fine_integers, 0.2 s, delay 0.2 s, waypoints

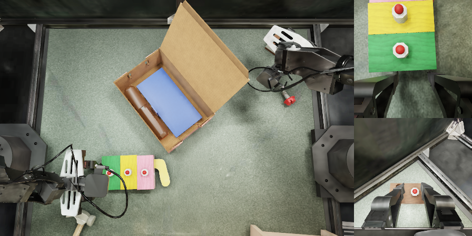R 332 -325 84, 56 -43 -71, -62 -79 -2, 29. L -47 220 25, 0 -38 -93, -100 0 0, 42. Camera -1 2 712, 18 1 -98, 1 -100 0
33193,-32513,8440,25525,-8880,10662,2890,-4669,21965,2472,20115,-20062,3943,4225

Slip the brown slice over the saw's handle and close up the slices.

33163,-32695,7810,25481,-8766,10715,3582,-4709,21923,2483,20098,-20151,3934,4150
